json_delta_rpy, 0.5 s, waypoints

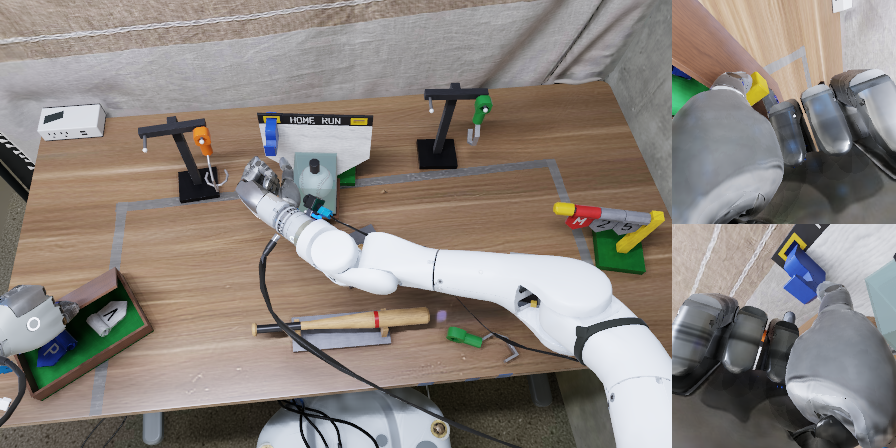R 704 122 209, 98 -17 3, -17 -99 1, 38, tips -52 -136 240, -48 -183 240, -21 -138 141, 0 -139 138, 20 -145 131. L 468 533 159, 60 38 -71, 59 -81 6, 17, tips -49 148 233, -48 174 234, -21 140 139, 0 142 135, 20 148 127. Camera 115 69 1030, 47 -6 -88, -13 -99 0

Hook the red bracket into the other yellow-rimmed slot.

{"right": {"position": {"x": -91.4, "y": -67.4, "z": -16.3}, "rotation": {"roll": 18.9, "pitch": 16.4, "yaw": -20.0}, "grip": 0.43, "thumb": {"thumb_x": 0.1, "thumb_y": -0.3, "thumb_z": -0.1}, "index": {"index_x": 0.1, "index_y": 0.3, "index_z": -0.1}}, "left": {"position": {"x": 27.5, "y": 13.9, "z": 17.5}, "rotation": {"roll": -2.6, "pitch": 7.2, "yaw": -0.2}, "grip": 0.00, "thumb": {"thumb_x": 0.0, "thumb_y": -0.1, "thumb_z": 0.0}, "index": {"index_x": 0.1, "index_y": -0.4, "index_z": -0.1}}}
